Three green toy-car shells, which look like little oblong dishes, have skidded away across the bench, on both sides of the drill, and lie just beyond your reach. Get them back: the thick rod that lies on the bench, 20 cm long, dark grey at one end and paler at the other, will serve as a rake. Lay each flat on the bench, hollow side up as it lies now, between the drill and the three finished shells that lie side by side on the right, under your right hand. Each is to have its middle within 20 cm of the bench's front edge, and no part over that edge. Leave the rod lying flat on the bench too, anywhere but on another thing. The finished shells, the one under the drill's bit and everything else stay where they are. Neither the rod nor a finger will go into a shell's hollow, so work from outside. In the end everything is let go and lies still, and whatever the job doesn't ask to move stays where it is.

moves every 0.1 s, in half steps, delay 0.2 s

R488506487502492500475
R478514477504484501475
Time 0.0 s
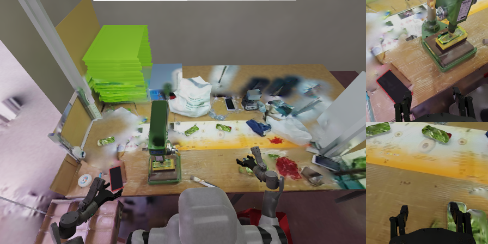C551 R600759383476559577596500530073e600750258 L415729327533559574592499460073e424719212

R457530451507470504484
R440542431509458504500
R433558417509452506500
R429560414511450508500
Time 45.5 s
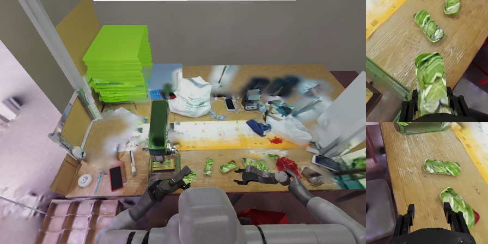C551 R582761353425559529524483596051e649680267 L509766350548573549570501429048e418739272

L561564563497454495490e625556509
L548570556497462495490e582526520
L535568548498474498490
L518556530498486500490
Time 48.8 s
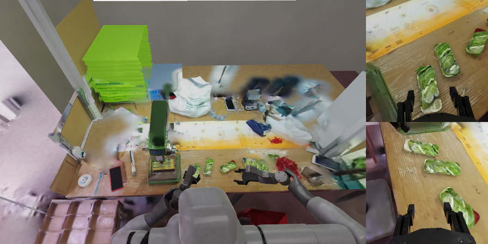C551 R582761353425559529524483596051e649680267 L520766361539554575589500454063e429748271

hold
hold
hold
hold
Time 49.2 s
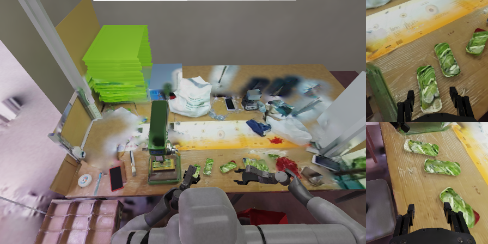C551 R582761353425559529524483596051e649680267 L520766361539554575589500454063e429748271

hold
hold
hold
hold
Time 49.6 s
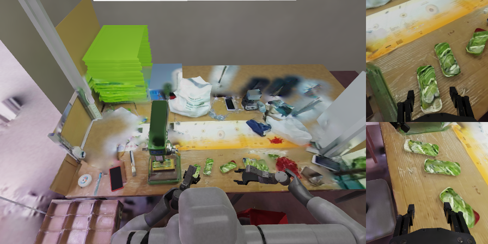C551 R582761353425559529524483596051e649680267 L519766361539554575589500454063e429748271

hold
hold
hold
hold
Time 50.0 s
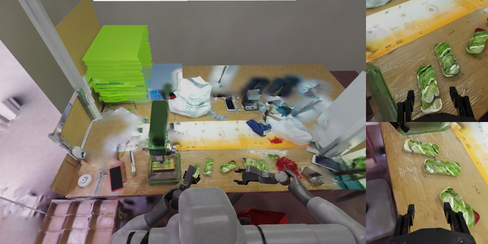C551 R582761353425559529524483596051e649680267 L519766361539554575589500454063e429748271

done
